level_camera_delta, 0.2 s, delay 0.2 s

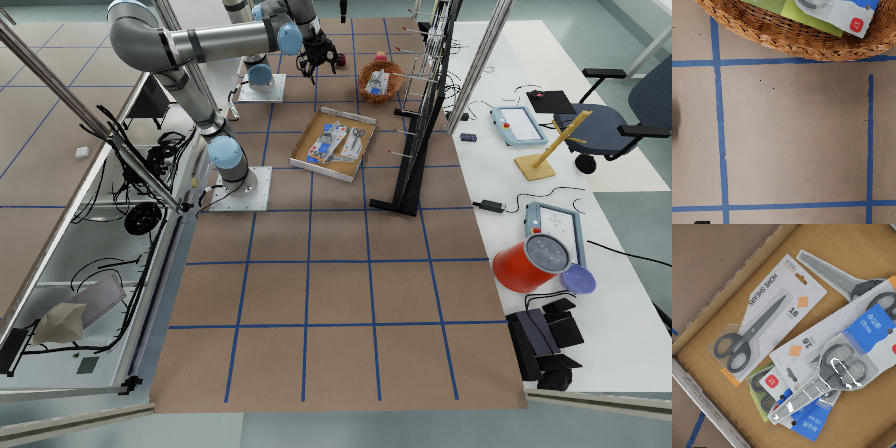R -55 658 1033, 23 97 -1, -88 20 -42, 88. L 26 643 1484, 0 100 0, 1 0 -100, 87. Camera 997, -1 87 48, 100 1 0

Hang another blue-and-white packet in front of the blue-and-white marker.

R472506495503508509500 L500500500
